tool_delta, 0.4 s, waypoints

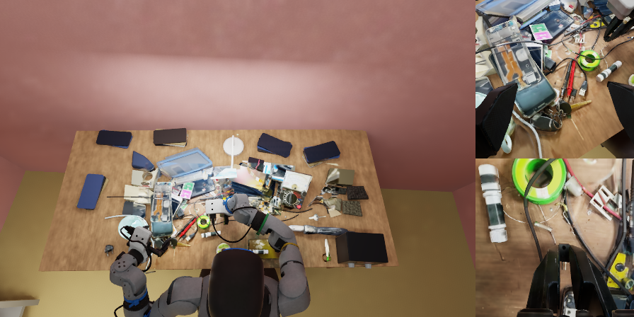R -48 1059 266, -39 92 0, -7 -3 100, 9. L -248 924 165, 37 60 71, 90 -4 -43, 82. Camera 1092, 1 90 43, 100 -1 0

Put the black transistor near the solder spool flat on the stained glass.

R507498484502500501491 L500500500500500500500
